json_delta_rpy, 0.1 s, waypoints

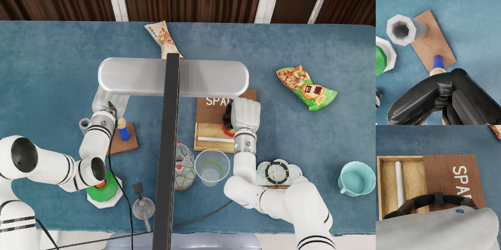R 569 -132 35, 30 46 -84, 95 -20 23, 15, tips 2 103 114, -13 118 145, -18 70 92, -34 75 80, -51 77 69. L 511 171 158, 1 -3 -100, 97 -24 1, 40, tips -1 94 123, 16 130 147, 20 69 88, 37 74 78, 53 77 69. Camera 7 -18 1209, 42 0 -91, 0 -100 0

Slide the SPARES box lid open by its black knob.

{"right": {"position": {"x": 14.1, "y": -0.4, "z": 0.8}, "rotation": {"roll": 0.2, "pitch": -0.1, "yaw": 0.2}, "grip": 0.07, "thumb": {"thumb_x": 0.0, "thumb_y": 0.0, "thumb_z": 0.1}}, "left": {"position": {"x": -0.2, "y": 0.1, "z": 0.0}, "rotation": {"roll": 0.0, "pitch": -0.1, "yaw": 0.0}, "grip": 0.46, "thumb": {"thumb_x": -0.1, "thumb_y": 0.5, "thumb_z": -0.6}, "index": {"index_x": 0.0, "index_y": -0.8, "index_z": -0.1}}}
